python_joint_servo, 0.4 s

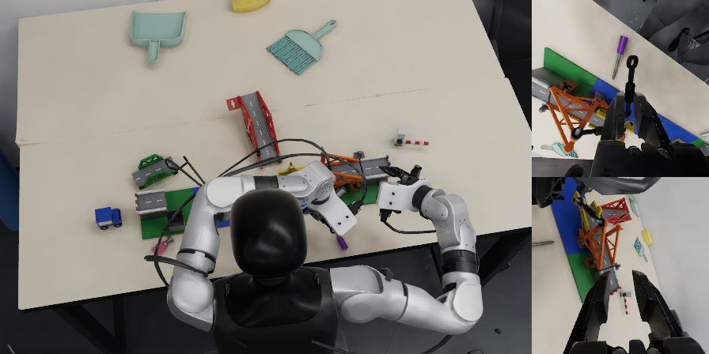R joints 13 -67 -28 -6 15 -22 46, 276 -252 150, 74 51 -45, 61 -23 76, 27. L joints -111 4 -84 16 -13 33 -72, 228 -125 84, 4 -12 -99, -55 83 -12, 11. Camera -355 48 1332, 48 -5 -87, -10 -100 0
right.servo_j([0.223, -1.166, -0.491, -0.109, 0.263, -0.384, 0.806])
right.gripper.move(0.027)
left.servo_j([-1.937, 0.072, -1.464, 0.286, -0.231, 0.568, -1.252])
left.gripper.move(0.011)

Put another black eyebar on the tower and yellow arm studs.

left.servo_j([-1.946, 0.240, -1.180, 0.060, -0.310, 0.888, -1.042])
left.gripper.move(0.000)
